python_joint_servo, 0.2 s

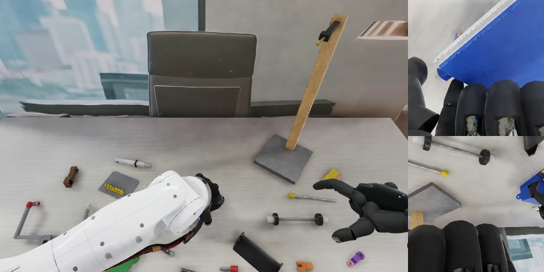R joints -144 -37 126 -123 -21 -19 23, 318 -300 205, -9 64 -76, -98 6 17, 92, tips -65 -86 195, -56 -215 199, -19 -117 104, -9 -115 98, 5 -116 88. L joints 60 -70 -28 -93 66 11 -53, 402 -33 51, -31 -12 -94, 94 -16 -29, 31, tips -23 135 201, -16 170 194, -13 122 113, 1 121 103, 13 122 90. Camera 90 -16 695, 69 -1 -73, -2 -100 0
right.servo_j([-2.518, -0.641, 2.195, -2.147, -0.364, -0.328, 0.405])
right.gripper.move(0.092)
right.move_thumb(-0.065, -0.086, 0.195)
right.move_index(-0.056, -0.215, 0.199)
right.move_middle(-0.019, -0.117, 0.104)
right.move_ring(-0.009, -0.115, 0.098)
right.move_little(0.005, -0.116, 0.088)
left.servo_j([1.050, -1.229, -0.485, -1.624, 1.152, 0.198, -0.920])
left.gripper.move(0.031)
left.move_thumb(-0.023, 0.135, 0.201)
left.move_index(-0.016, 0.170, 0.194)
left.move_middle(-0.013, 0.122, 0.113)
left.move_ring(0.001, 0.121, 0.103)
left.move_little(0.013, 0.122, 0.090)

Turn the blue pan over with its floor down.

right.move_thumb(-0.066, -0.086, 0.195)
left.servo_j([1.055, -1.227, -0.482, -1.621, 1.154, 0.199, -0.912])
left.gripper.move(0.000)
left.move_thumb(-0.012, 0.146, 0.196)
left.move_index(-0.009, 0.161, 0.188)
